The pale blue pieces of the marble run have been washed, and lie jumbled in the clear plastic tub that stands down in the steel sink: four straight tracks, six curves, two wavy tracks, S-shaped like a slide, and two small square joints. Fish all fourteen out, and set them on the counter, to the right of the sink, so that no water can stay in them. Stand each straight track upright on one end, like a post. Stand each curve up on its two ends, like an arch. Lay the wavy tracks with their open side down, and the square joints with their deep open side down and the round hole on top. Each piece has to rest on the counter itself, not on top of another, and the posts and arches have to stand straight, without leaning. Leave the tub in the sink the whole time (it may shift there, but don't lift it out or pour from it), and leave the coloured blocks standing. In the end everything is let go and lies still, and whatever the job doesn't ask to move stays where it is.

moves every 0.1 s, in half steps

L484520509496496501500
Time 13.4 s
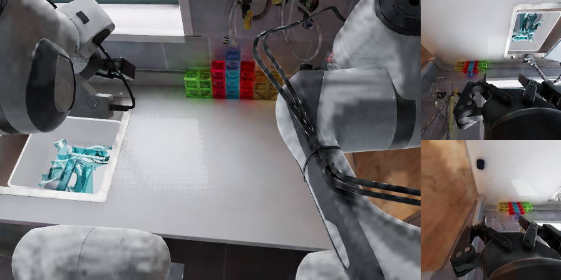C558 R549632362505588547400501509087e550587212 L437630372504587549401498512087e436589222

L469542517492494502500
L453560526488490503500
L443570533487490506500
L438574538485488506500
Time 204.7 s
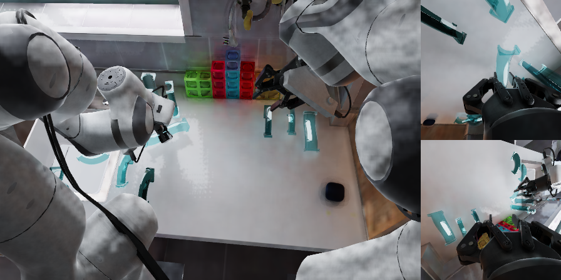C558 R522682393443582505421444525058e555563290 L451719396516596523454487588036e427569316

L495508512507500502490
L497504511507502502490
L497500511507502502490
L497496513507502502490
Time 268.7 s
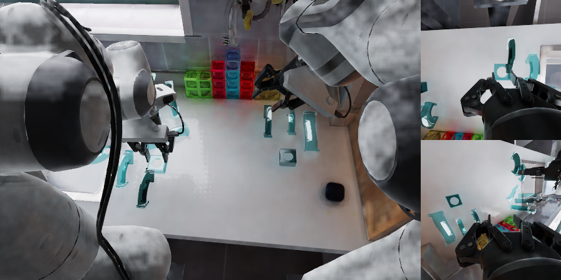C558 R522682393443582505421444526064e556563290 L449710366505596473401508510047e443563299

L521516500505500517490
L510516506504498513490
L505518509503498512490
L497520511501496510490
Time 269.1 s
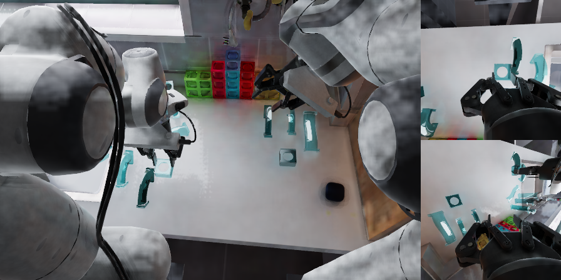C558 R522682393443582505421444526064e556563290 L453712364500597474401503511047e444563300

L491520513500496508490
L490520515500496506490
L490520515500496506490
L490520515500496506490
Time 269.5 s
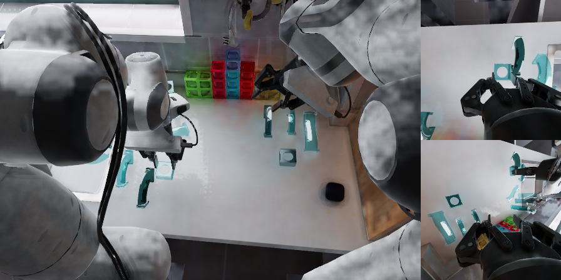C558 R522682393443582505421444526064e556563290 L453715364500597474401503511047e444563302

L490520517502496506490
L490514517502496506490
L490508517502496506490
L490504515500496506490
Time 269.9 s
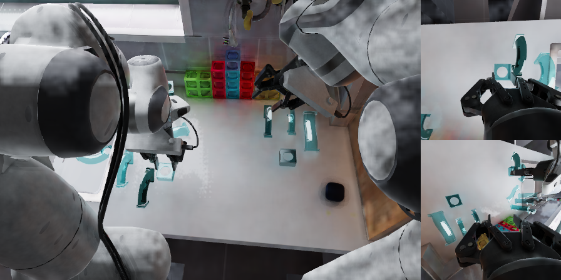C558 R522682393443582505421444526064e556563290 L453718364500597474401503511047e444564305

L490500515500496506490
L490498515500496506490
L490498517
L494498514
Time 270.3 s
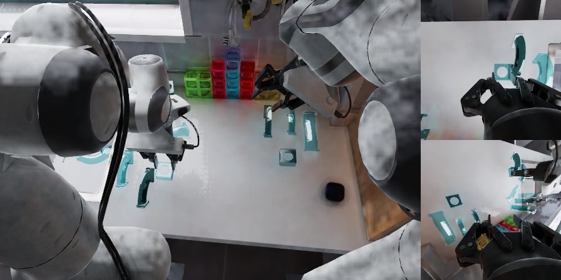C558 R522682393443582505421444526064e556563290 L452717365498597475401501510047e444564305

L494500510
L497500505
L498500501
hold
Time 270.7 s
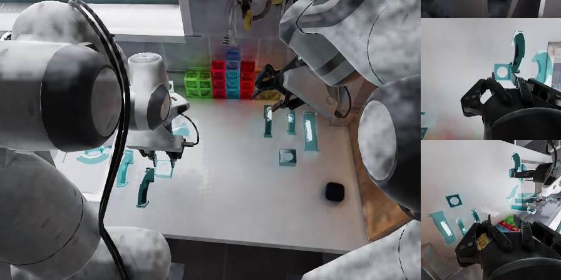C558 R522682393443582505421444526064e556563290 L452718367498597475400500509047e444565306

L501498496
L501496496
L501496496
L501496496
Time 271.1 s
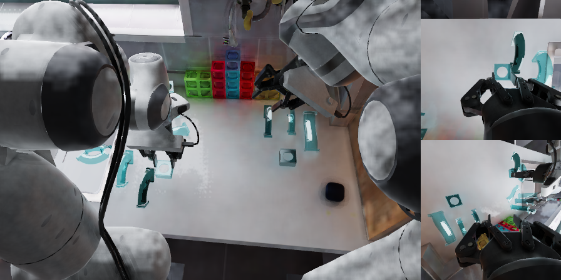C558 R522682393443582505421444526064e556563290 L452718366498597474400500509047e444565307

L499496498
hold
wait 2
L499506498502500501490
L499514496501500504490
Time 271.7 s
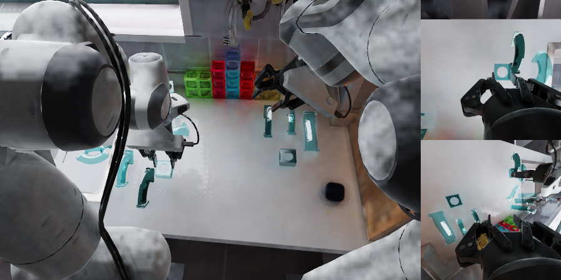C558 R522682393443582505421444526064e556563290 L452718366497596474400500510047e444565307

L499520496
L501524496
L501528498
L502530499
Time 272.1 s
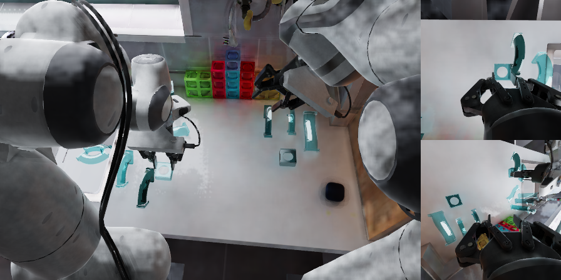C558 R522682393443582505421444526064e556563290 L451719365496596473400499510047e444565308

L501532504
L502532506
L502532506
L502530506
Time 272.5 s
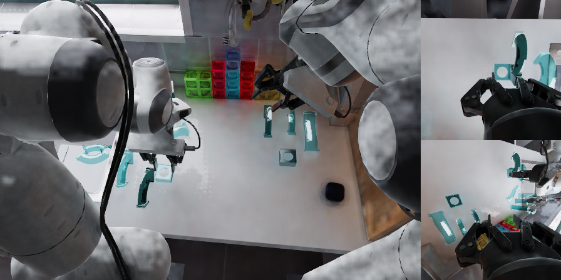C558 R522682393443582505421444526064e556563290 L451721365496596472400498510047e444566310

L502526508
L502520508506500500490
L502516508506500500490
L502514508
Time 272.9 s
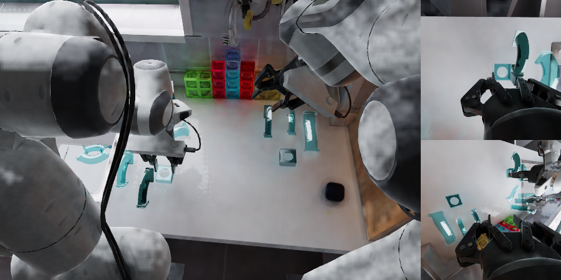C558 R522682393443582505421444526064e556563290 L451723365495596472401498510047e444566312

L502514506
L502514506
L501512502504500501516
L502510499502500501516
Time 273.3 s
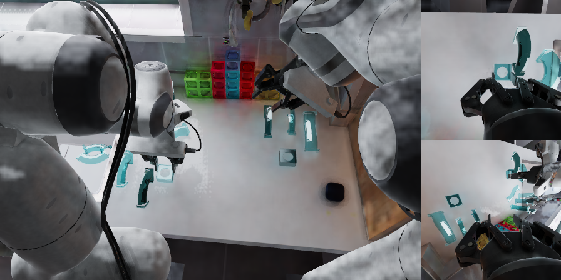C558 R522682393443582505421444526064e556563290 L452724366495597474401498510050e444567313

L501506498500500500516
L501502498500500500511
hold
hold
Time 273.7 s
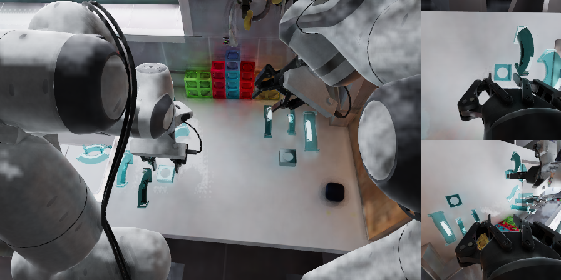C558 R522682393443582505421444526064e556563290 L452725366495597475401498510063e445567313

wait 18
L500466508
L502436516
L480420526499510498500
L460414534498522494500
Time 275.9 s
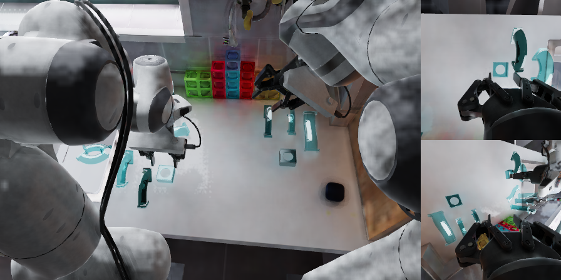C558 R522682393443582505421444526064e556563290 L451718368494597476401497512063e444565308

L438428538499532490500
L421444537497538488500
L412462535497542488500
L412470533495546491500
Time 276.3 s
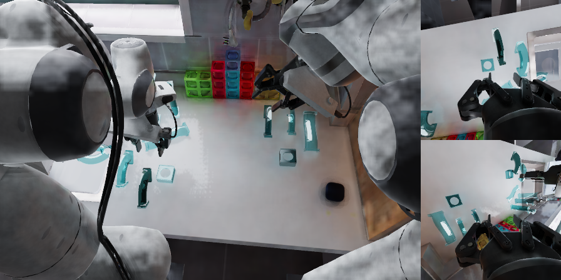C558 R522682393443582505421444526064e556563290 L441710373496598479404502528063e442563302

L410480536495548491500
L411484537496550493500
L409496540498550492500
L409506540496552493500
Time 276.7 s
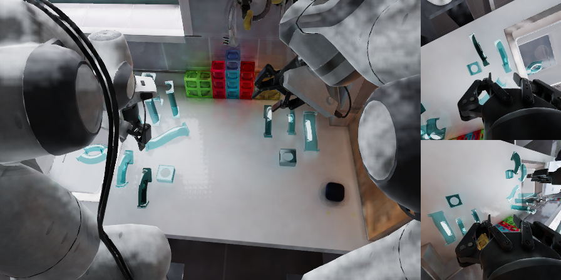C558 R522682393443582505421444526064e556563290 L428707378495598482413504549063e440563302

L410522542496552493500
L411536546496552495500
L412550550498552494500
L413560551499552496500
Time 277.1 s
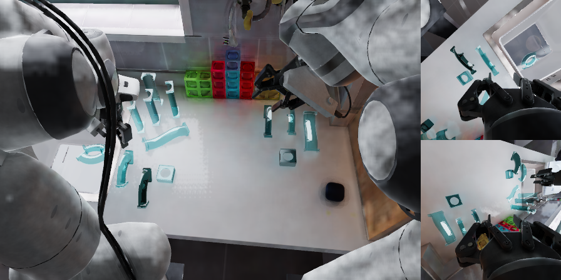C558 R522682393443582505421444526064e556563290 L416708382493598484427506568063e437565306

L415568551499552498500
L417572550499552498500
L420578549499550498500
L420580549499550498500
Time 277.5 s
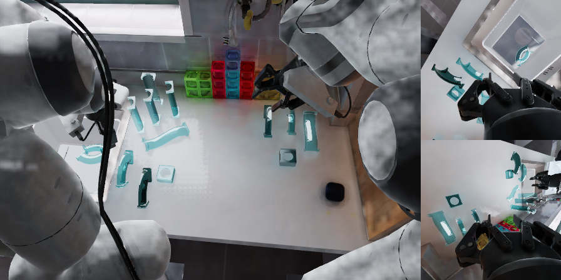C558 R522682393443582505421444526064e556563290 L406715388491599488445505583063e434568315

L422584549500548500500
L422588547500548500500
L426590546502550501500
L428594545502550501500
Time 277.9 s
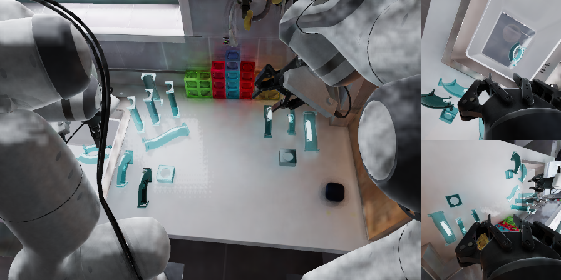C558 R522682393443582505421444526064e556563290 L396724393488599493465503594063e429573324

L429596545504552499500
L433596544506554498500
L439596542510556497500
L447594540512558497500
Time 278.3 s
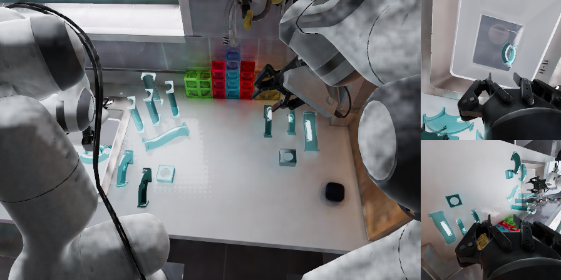C558 R522682393443582505421444526064e556563290 L387734398487599501489498599063e422580331

L460590536513556496500
L468586534515554494500
L478580531517552493500
L483574528519548493500
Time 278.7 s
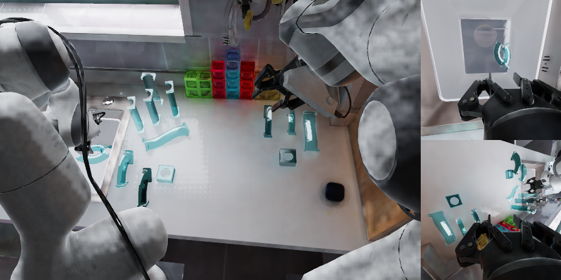C558 R522682393443582505421444526064e556563290 L383742401490599512514489598063e413587335

L488566524519542495500
L493560521519538495500
L499554519519534495500
L503550518517532495500
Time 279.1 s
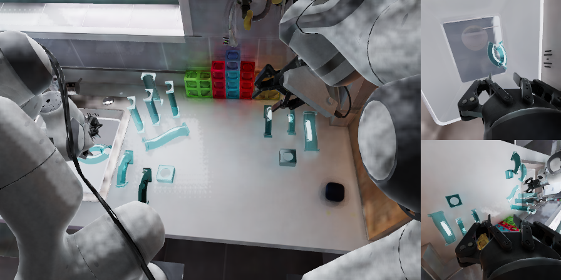C558 R522682393443582505421444526064e556563290 L382747403495597523531480593063e404592335

L504546515517530495500
L506544515517528495500
L508542514519526495500
L510542514521526494500
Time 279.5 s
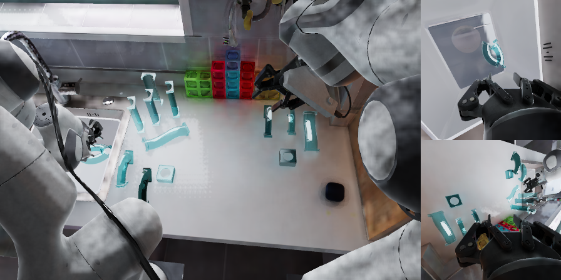C558 R522682393443582505421444526064e556563290 L383750403499595532542472586063e398596334

L506538513515520494500
L503532510509514495500
L499526513505508496500
L500522515504506499500
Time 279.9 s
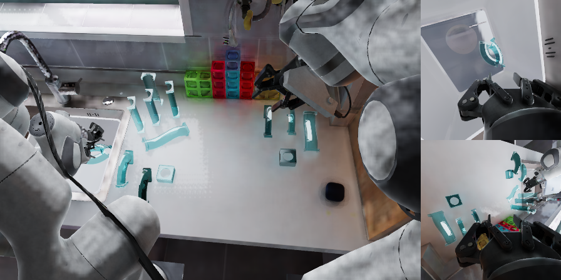C558 R522682393443582505421444526064e556563290 L384752403502593535546467583063e393600332

L502520514
L503520510
L502520508
L499518504
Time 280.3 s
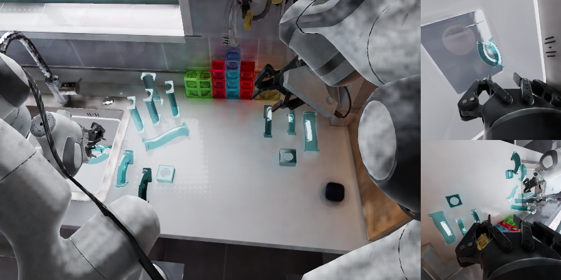C558 R522682393443582505421444526064e556563290 L384753405503593536547467582063e392601333

L499510502
L498504501
hold
L498494499
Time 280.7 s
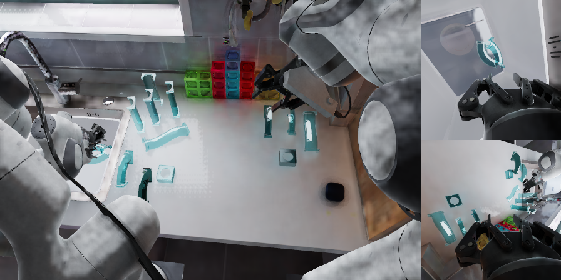C558 R522682393443582505421444526064e556563290 L384755405504593537547466581063e391603333

L499494498
L499494498
L501496498
L501496498
L501496496
L501496496
L501496496
L497498497496484495466
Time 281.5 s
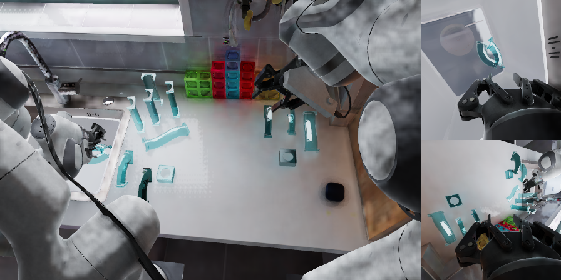C558 R522682393443582505421444526064e556563290 L384755405504593537547466581062e391603333

L496498499493468491466
L493502498490454488469
L493506498488446487479
L497510497486444485488
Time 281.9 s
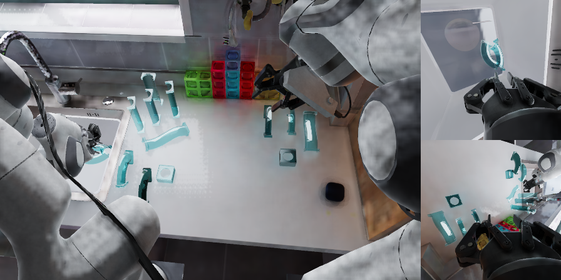C558 R522682393443582505421444526064e556563290 L382755406502593536529465589030e392603334

L496512495484442486500
L490518493483440490500
L483524492483440492500
L475532492484440494500
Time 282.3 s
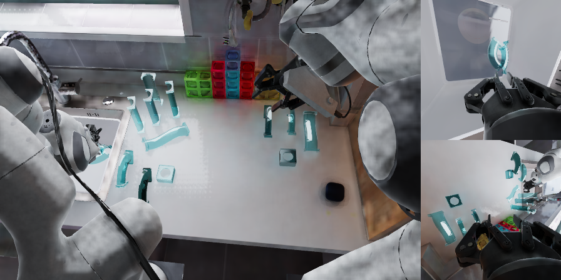C558 R522682393443582505421444526064e556563290 L381758405498595531501469595029e396603338

L469538492484440494500
L459540493483440492500
L450542493485440490500
L443540495484442486500
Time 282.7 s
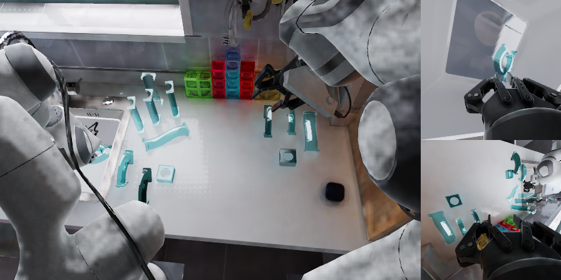C558 R522682393443582505421444526064e556563290 L376760404494597524474476593029e400604341

L437538497485442483500
L433534498486442481500
L432530500486442479500
L435530504485442477500
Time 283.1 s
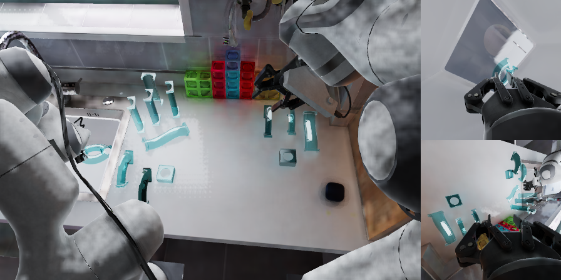C558 R522682393443582505421444526064e556563290 L365762402496599516449484585029e397606340

L438530507487442477500
L444534509487444477500
L449540510488446479500
L464550512489458482500
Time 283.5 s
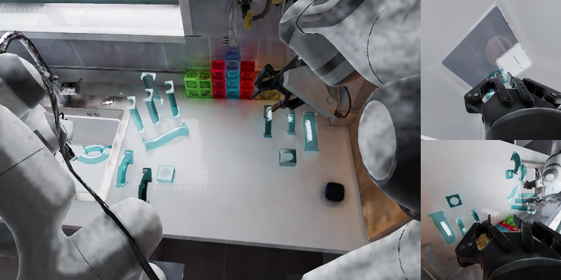C558 R522682393443582505421444526064e556563290 L355763402501600510429494570029e393609339

L477558513492468486500
L491560511493478490500
L500560508496486493500
L504554505496490495500
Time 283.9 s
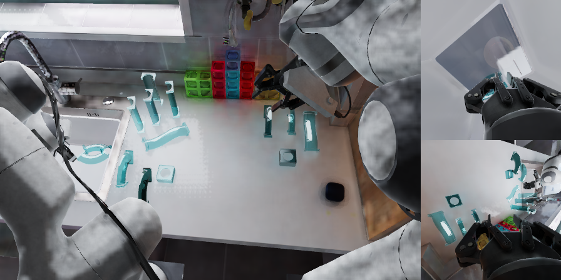C558 R522682393443582505421444526064e556563290 L353769403504600508423498564029e391614340

L505548505496492495500
L504536505497492497500
L504534505497492497500
L505532505497492497500
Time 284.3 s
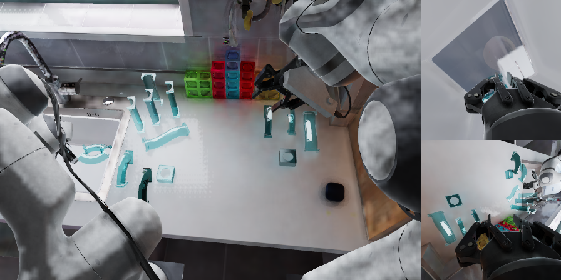C558 R522682393443582505421444526064e556563290 L353772403504600508423498563029e390617341

L505536505497492497500
L505538505497492497500
L505534505497494497500
L505530505497494497500
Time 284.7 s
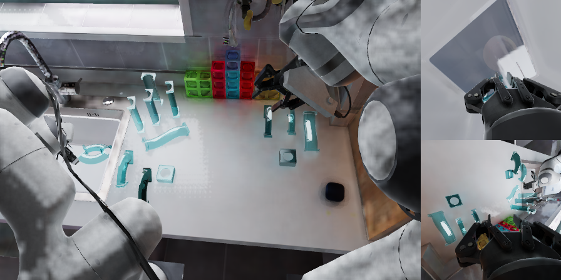C558 R522682393443582505421444526064e556563290 L353774403505600508423499563029e390619341

L505524505497494497500
L507520504498494499500
L507518504497494497500
L507518502497494497500
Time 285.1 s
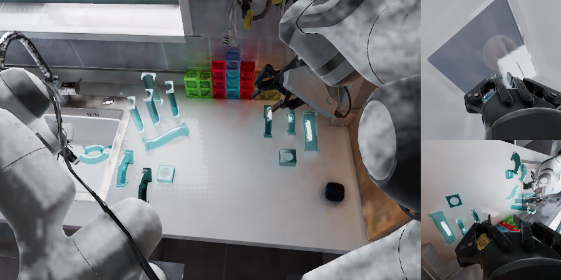C558 R522682393443582505421444526064e556563290 L353775404505600508422499563029e390620342

L507518502498494499470
L504514501498496499470
L502508499498498501473
L498502499498500501483
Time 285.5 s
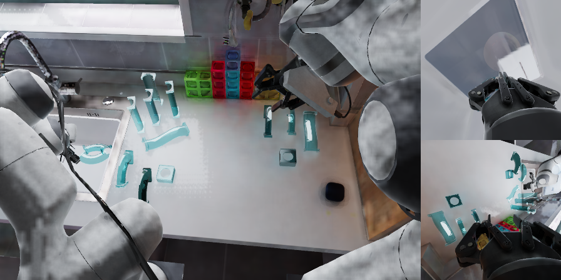C558 R522682393443582505421444526064e556563290 L354777404505600507421500561008e390621343

L497498497500500500492
L497498497500500500492
L499498498500500500492
hold
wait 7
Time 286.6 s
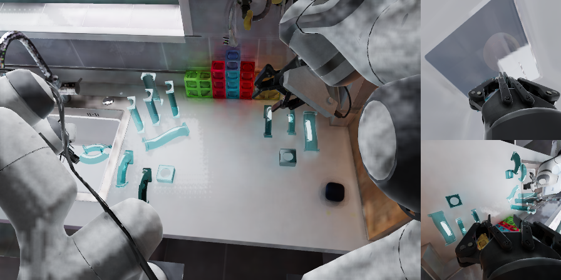C558 R522682393443582505421444526064e556563290 L353777404505600507421500561007e391621343

R493514498496500499474 L501480487
R488530495489500497474 L499462475
R470532496489500497478 L502436462500498500492
R456530498491502498488 L504412449502494501492
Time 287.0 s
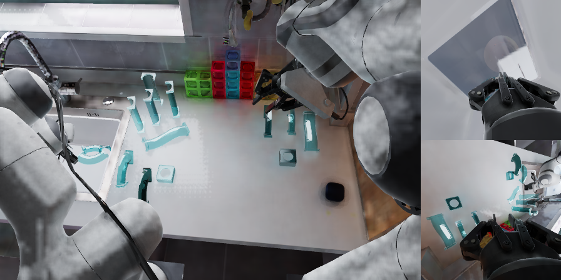C558 R520685392443582502421445527039e555564292 L353774403505600507420500560007e391619342

R444524501496502499500 L509398443502494501492
R441516504 L521390442507486504492
R442514508499506498500 L532388445510478507492
R445514511499508498500 L543390446513472511492
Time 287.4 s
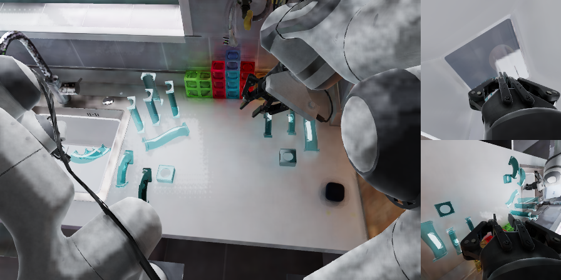C558 R511687391442582499421445528038e553564295 L352762396503600509416497554007e393607337

R460512511501508498500 L544414457511478509492
R460514511501508498500 L546414458513476509492
R456516512501508498500 L546410458515472508492
R449516512501508498500 L548402457515468508492
